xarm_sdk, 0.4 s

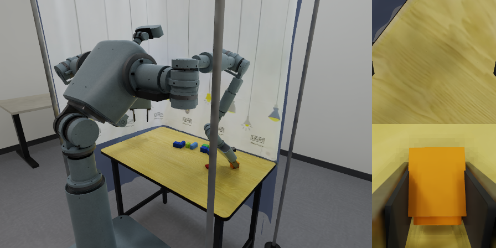R 509 -330 20, 51 -27 -82, -47 -88 0, 29. L 448 423 145, -1 1 -100, 68 -74 -1, 88. Camera -547 -847 686, 72 60 -34, 64 -77 0
right.set_servo_cartesian([508.8, -330.1, 20.5, 179.9, -35.2, -28.3])
right.set_gripper_position(285)
left.set_servo_cartesian([447.9, 423.4, 145.2, -179.3, -0.2, 42.5])
left.set_gripper_position(850)

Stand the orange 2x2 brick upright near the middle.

right.set_servo_cartesian([508.9, -323.3, 42.4, 186.0, -35.5, -37.3])
right.set_gripper_position(240)
left.set_servo_cartesian([448.7, 420.8, 145.2, -179.3, -0.2, 42.4])
left.set_gripper_position(840)
